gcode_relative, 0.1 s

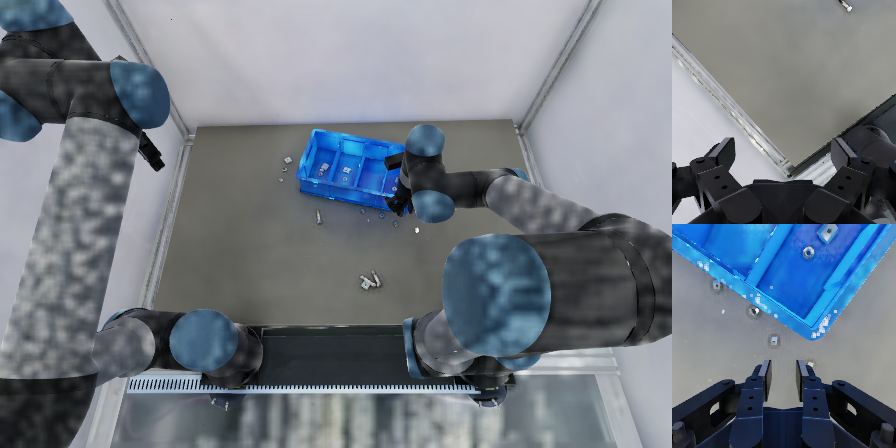R 368 -146 99, 3 1 -100, 32 -95 0, 24. L 314 409 415, 1 -2 -100, -64 -77 1, 85. Camera -150 12 967, 48 3 -88, 0 -100 -4

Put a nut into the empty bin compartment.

T1 G91 G1 X-3.3 Y2.4 Z-8.7 A0.0 B0.0 C-0.7 S24.1
